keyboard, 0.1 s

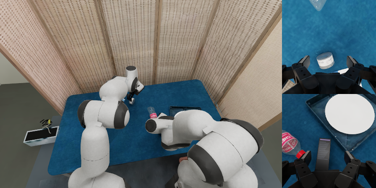R 146 983 457, 35 86 37, 75 -2 -66, 72. L -89 966 727, -1 100 -1, -61 -1 -79, 80. Camera 1099, -2 79 62, 100 3 0

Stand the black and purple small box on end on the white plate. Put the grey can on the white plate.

R> f3 x1 L> a5 f8 w5 q1
